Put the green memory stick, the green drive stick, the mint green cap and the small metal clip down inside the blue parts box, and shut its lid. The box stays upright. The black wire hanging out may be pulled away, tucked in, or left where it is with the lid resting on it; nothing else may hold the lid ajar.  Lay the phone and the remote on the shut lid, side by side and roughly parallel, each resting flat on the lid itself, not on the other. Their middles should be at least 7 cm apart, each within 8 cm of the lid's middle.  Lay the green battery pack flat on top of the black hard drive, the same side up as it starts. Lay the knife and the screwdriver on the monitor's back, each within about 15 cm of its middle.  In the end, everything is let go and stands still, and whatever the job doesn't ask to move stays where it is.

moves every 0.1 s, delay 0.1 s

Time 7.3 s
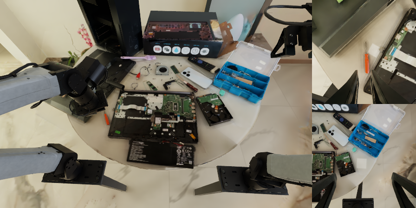C555 R592563336503588548600500494098 L439622328491597524592499539024

L499514499500496502500
L498511499500497502500
L497511498500497502500
L497511497499498503500
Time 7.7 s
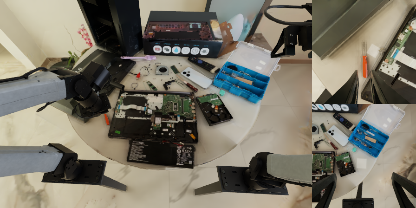C555 R592563336503588548600500494098 L440626328492597525592498540024

L497512497499498503500
L497511497499498503500
L496511496499498503500
L496507496499498503500
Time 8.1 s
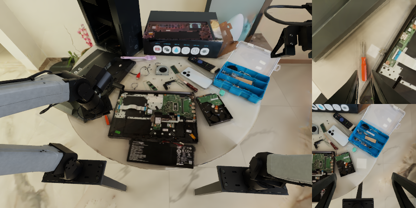C555 R592563336503588548600500494098 L441629328492597525592498540024

L495505497499498503500
L495503497499498503500
L494503495498498503500
L494503494498498503500
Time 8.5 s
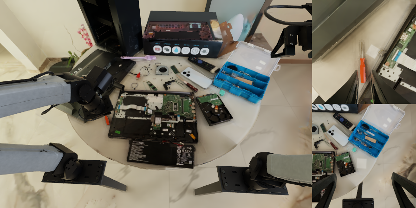C555 R592563336503588548600500494098 L441629329492596526592497540024

L493503494498498503500
L494503495498498503500
L496501497
L497501497
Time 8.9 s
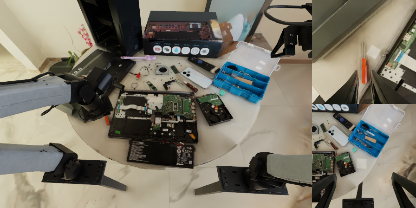C555 R592563336503588548600500494098 L440630329490596525591499542024

L498500498
hold
hold
hold
